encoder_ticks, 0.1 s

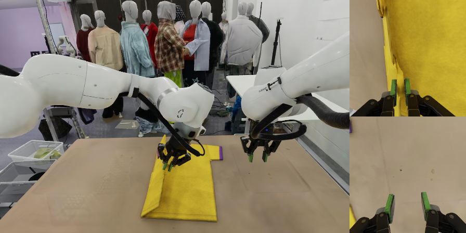R joints 43 -5 -33 -135 -3 130 15, 483 -329 90, 0 1 -100, -3 -100 -1, 42. L joints -16 37 -40 -87 37 92 -62, 473 18 71, 1 42 -91, -2 -91 -42, 12. Camera -129 -52 567, 91 4 -42, 2 -100 -6
2539,1995,1672,514,2009,3524,2219,42,1867,2464,1590,1063,2474,3095,1339,12

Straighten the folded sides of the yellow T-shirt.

2539,1995,1672,514,2009,3524,2219,42,1800,2532,1627,1136,2510,3037,1326,4
